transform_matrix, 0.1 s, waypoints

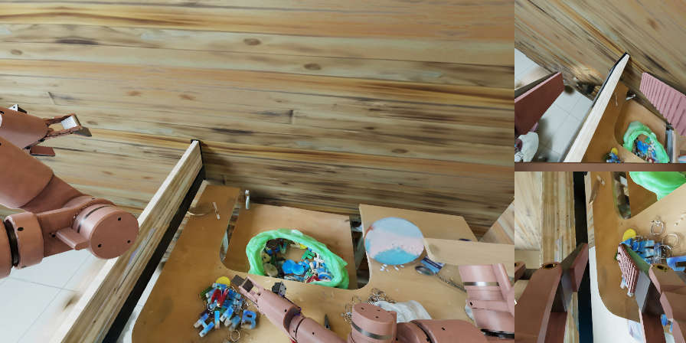R 370 36 137, 65 61 -46, -17 -47 -87, 36. L 527 407 462, 79 -1 -62, 28 -88 37, 81. Base. Camera 57 0 743, 79 -1 -61, -1 -100 0
right matrix: 0.743 -0.175 0.646 0.370 -0.640 -0.467 0.610 0.036 0.196 -0.867 -0.459 0.137; gripper: 0.036
left matrix: 0.547 0.283 0.788 0.527 0.469 -0.883 -0.008 0.407 0.694 0.374 -0.616 0.462; gripper: 0.081
base: 0.000 0.000 0.000

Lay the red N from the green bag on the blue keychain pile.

right matrix: 0.738 -0.166 0.654 0.369 -0.641 -0.474 0.604 0.033 0.210 -0.865 -0.456 0.144
left matrix: 0.545 0.283 0.789 0.526 0.470 -0.883 -0.008 0.407 0.694 0.375 -0.615 0.462
